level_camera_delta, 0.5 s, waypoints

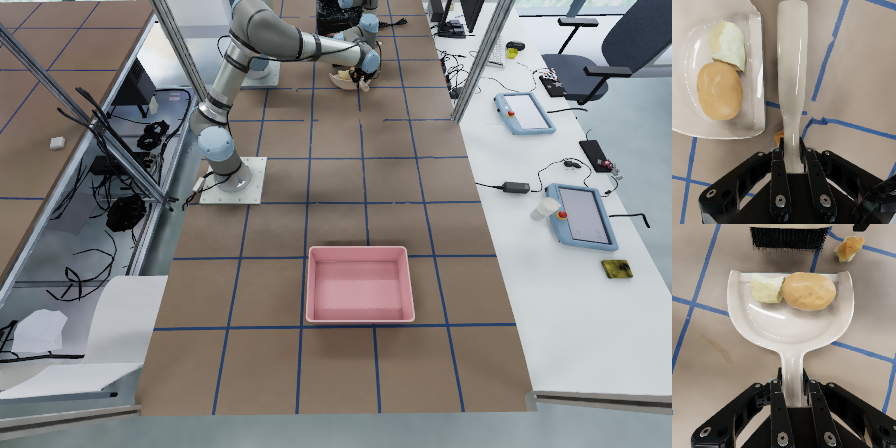R 116 928 1301, -4 99 15, 96 0 27, 30. L 155 927 1579, -1 100 0, -28 0 96, 25. Camera 998, -1 88 48, 100 1 0

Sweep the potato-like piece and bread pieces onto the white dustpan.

R519503506500500500470 L523500536500500500475
